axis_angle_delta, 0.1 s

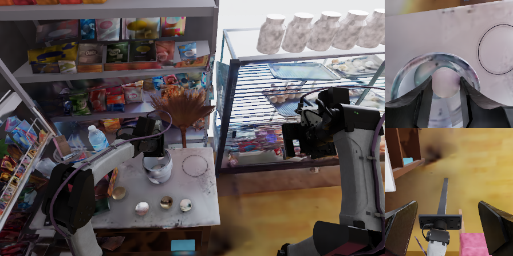R 270 -356 304, 45 1 -89, 0 -100 -1, 87. L 433 139 115, 59 -23 -77, -16 -97 17, 36. Camera -106 -11 825, 70 0 -71, -2 -100 -1

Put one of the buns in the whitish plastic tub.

right position: 0.0 0.0 0.0
left position: 0.8 -0.1 -3.1; rotation: -0.38 -0.92 -0.07 1.3; gripper: 3.2
